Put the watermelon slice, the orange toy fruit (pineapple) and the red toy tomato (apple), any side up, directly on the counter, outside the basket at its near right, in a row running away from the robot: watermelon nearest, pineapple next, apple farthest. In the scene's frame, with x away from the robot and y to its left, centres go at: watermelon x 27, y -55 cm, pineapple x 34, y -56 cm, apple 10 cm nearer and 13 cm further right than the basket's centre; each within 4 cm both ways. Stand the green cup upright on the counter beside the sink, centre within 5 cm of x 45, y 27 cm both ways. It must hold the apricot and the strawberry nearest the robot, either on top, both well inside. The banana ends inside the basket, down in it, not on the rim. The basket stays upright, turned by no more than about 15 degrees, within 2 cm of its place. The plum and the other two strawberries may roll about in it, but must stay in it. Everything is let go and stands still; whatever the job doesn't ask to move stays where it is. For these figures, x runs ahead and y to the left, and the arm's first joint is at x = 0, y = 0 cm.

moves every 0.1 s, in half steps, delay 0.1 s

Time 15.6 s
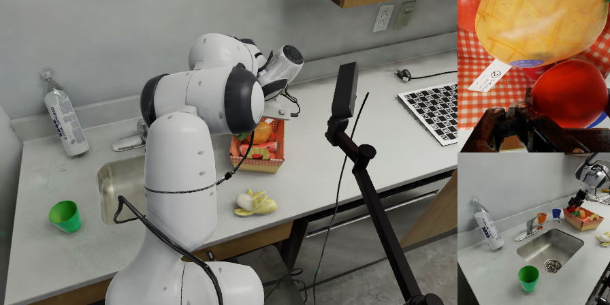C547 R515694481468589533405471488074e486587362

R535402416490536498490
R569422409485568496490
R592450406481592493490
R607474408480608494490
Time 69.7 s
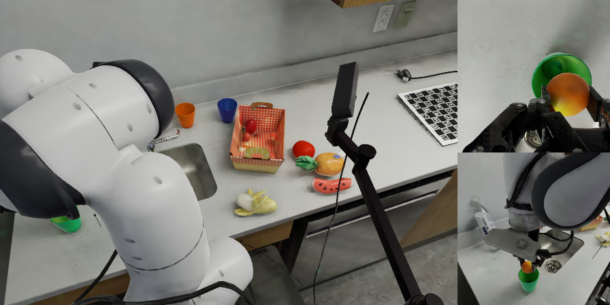C547 R378691380500600500441500581042e458562319

R497554504
R492554506
R490550507
R487538506
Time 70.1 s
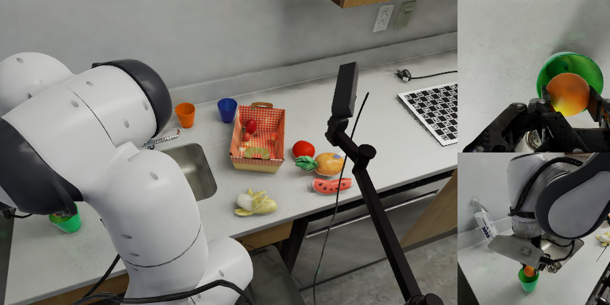C547 R380697380501600500441500580042e456563321

R487526506
R487516506
R487512506
R487510506501500502514
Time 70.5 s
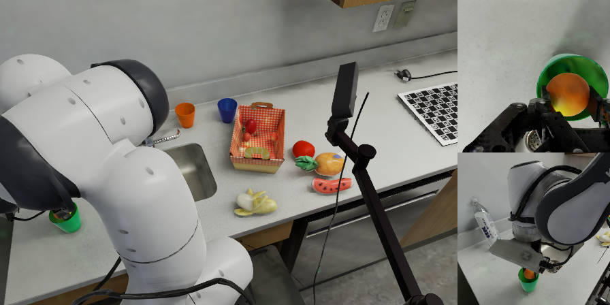C547 R380699380501600500441501580042e455564322

R489510505501500502507
R491508504499500503507
R493506503
R495502503
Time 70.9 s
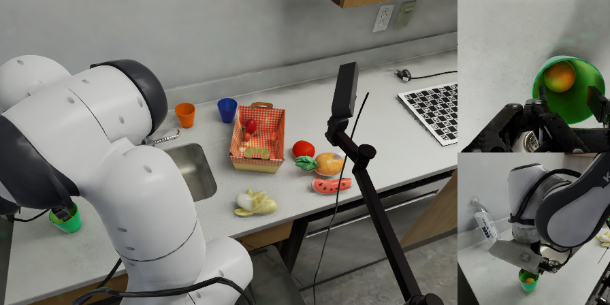C547 R379700380500600500441500580048e455564323

R495498503
R496498502
hold
hold
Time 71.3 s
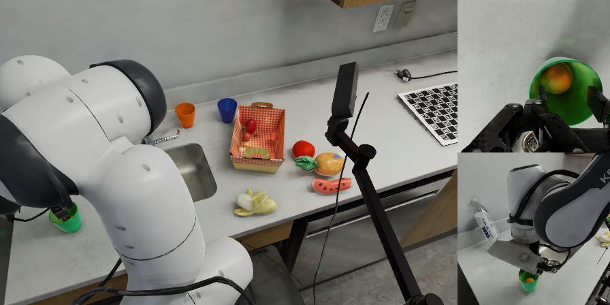C547 R378701381499600501441499581048e454565323

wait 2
R501500497499500498494
R501500497499500498494
R501476497
R501454497
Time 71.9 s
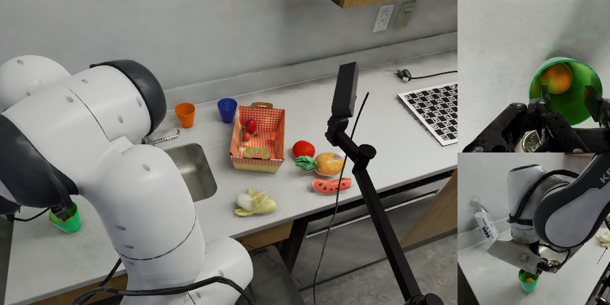C547 R378701381499600500441499581042e454565323

R515406499
R530364501
R580354510500500500500
R627360519500502500500
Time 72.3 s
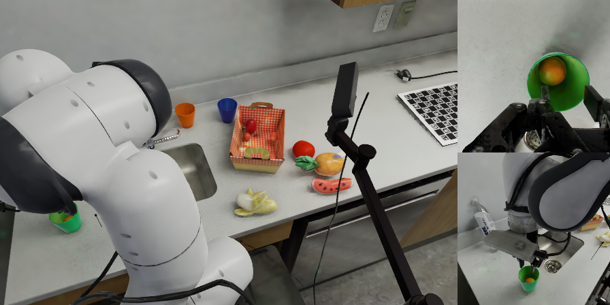C547 R378690382500600500442500581042e458562319

R668386525500504500500
R692412525502504499500
R696432525502504499500
R695444526501504502500
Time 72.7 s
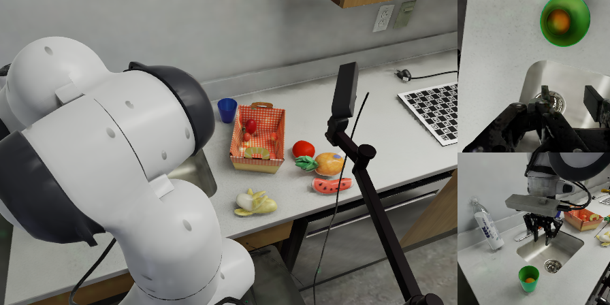C547 R399673389500600500445500583042e470558308

R692456534501504502506
R687466543501504502506
R684478551502504499509
R680488560501504497505
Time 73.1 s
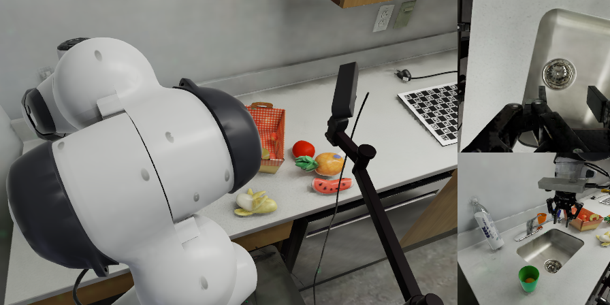C547 R427666398498600500449499586049e480557300

R679494567500502496509
R676498570500502496506
R673496578500502496509
R672498585499502494505
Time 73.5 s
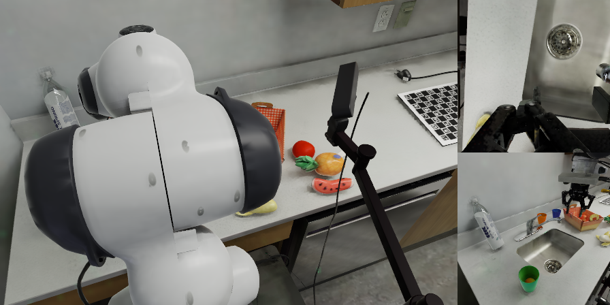C547 R453665409497600500453498588059e483557300

R672504590499502494509
R673512592498502492506
R672520590487516491505
R671526588475530490500
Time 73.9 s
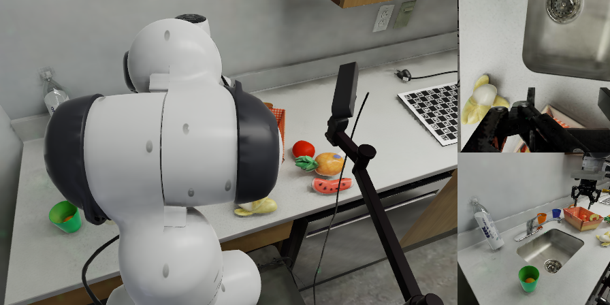C547 R479665421497600501457498590069e483558309

R669536587462544490500
R668544590453554490500
R668554594446562489500
R666558595445566487500
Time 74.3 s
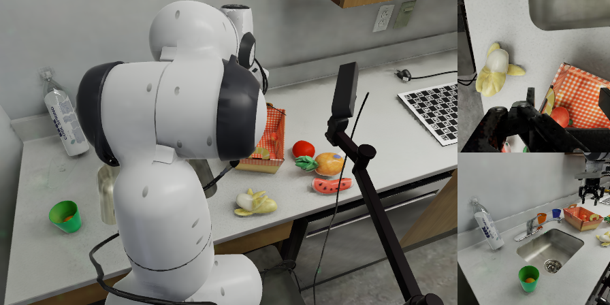C547 R505668431499599485479515597070e482563330

R618548579459548489500
R608566581465544488500
R601578576466544490500
R579596557474534492500
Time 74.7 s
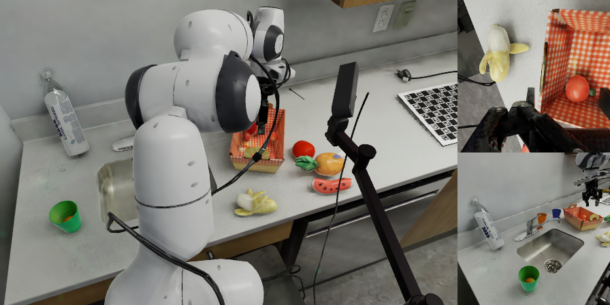C547 R524677440495593464506536593070e484581357

R566614544483520493500
R540600527490510494500
R518574518494506496500
R505534515
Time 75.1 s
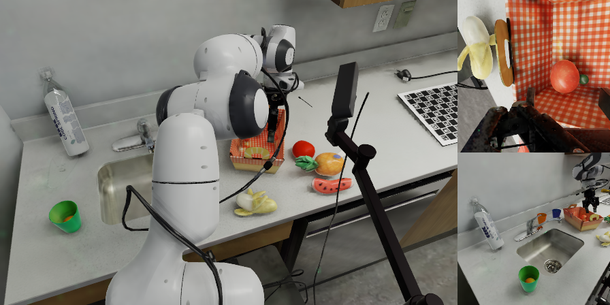C547 R533694444494590456515544588070e490598370

R504508513
R505494511504506498500
R505492506504506498500
R504494505502506499500
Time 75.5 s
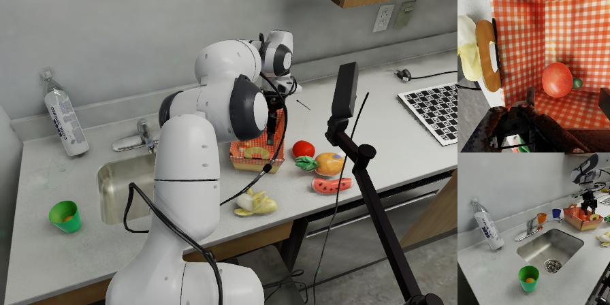C547 R533697446494590456515544588070e490602372

R503496501
hold
hold
hold
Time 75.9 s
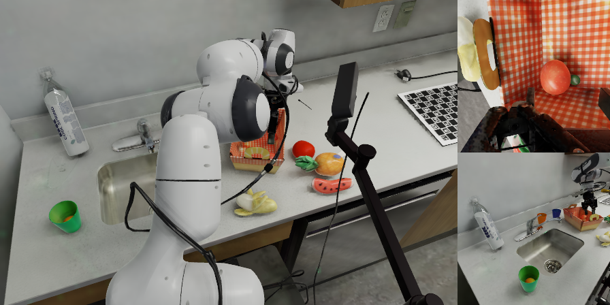C547 R534697447494590457518544588070e491602371

hold
hold
hold
R501496497
